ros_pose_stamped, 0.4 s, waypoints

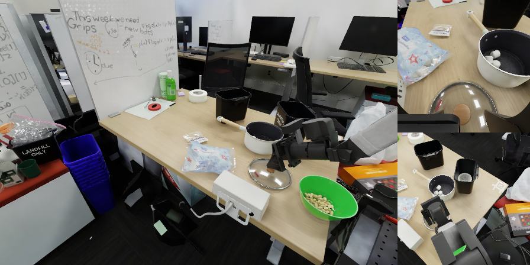R 460 -39 67, 82 -3 -58, -5 -100 -2, 74. Camera 259 507 532, 64 -53 -55, -63 -78 1
pose: {position: {x: 0.4600, y: -0.0393, z: 0.0674}, orientation: {x: 0.888, y: -0.025, z: 0.460, w: 0.002}}
gripper: {position: 0.0740}

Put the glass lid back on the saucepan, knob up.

pose: {position: {x: 0.4698, y: -0.0352, z: 0.0430}, orientation: {x: 0.874, y: -0.031, z: 0.485, w: 0.020}}
